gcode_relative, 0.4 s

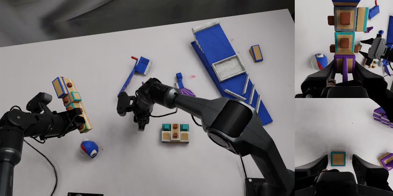R 313 85 22, 5 26 -96, 99 -17 1, 53. L 249 270 172, 30 -40 -87, 24 -85 47, 31. Camera -4 -1 843, 42 6 -91, -8 -99 -10

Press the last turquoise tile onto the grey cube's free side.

T1 G91 G1 X0.0 Y-0.2 Z-0.1 A0.0 B0.0 C0.0 S53.5
T2 G91 G1 X0.0 Y0.0 Z0.0 A0.0 B0.0 C0.0 S0.0
